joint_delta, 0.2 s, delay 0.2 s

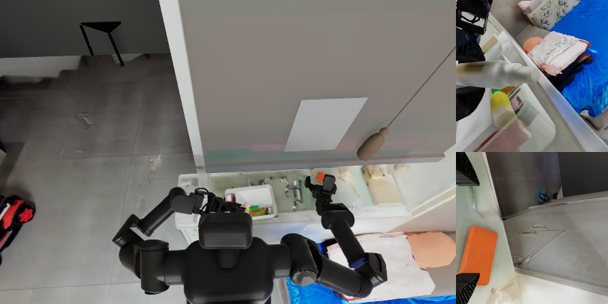R joints 27 -57 -10 -107 -69 14 -27, 470 -526 60, 81 -26 -53, -31 -95 0, 105. L joints -29 38 -44 -118 -89 -58 -9, 304 -83 115, 3 -85 -53, 67 41 -62, 31. Camera -130 4 1331, 53 -3 -85, -5 -100 0

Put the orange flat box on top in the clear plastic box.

R393522520552440553380500 L347352358555261464607486
